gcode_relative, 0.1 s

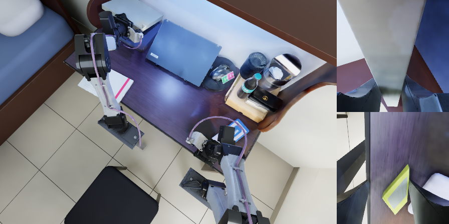R 137 -159 19, -6 36 -93, 99 10 -3, 58. L 462 583 140, 93 18 -31, -33 5 -94, 24. Camera -17 -47 853, 25 18 -95, 58 -81 0

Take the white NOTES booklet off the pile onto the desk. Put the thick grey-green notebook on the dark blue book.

T1 G91 G1 X0.0 Y0.0 Z0.0 A0.0 B0.0 C0.0 S58.4
T2 G91 G1 X-2.1 Y-1.2 Z-10.9 A-0.7 B3.3 C0.3 S24.1
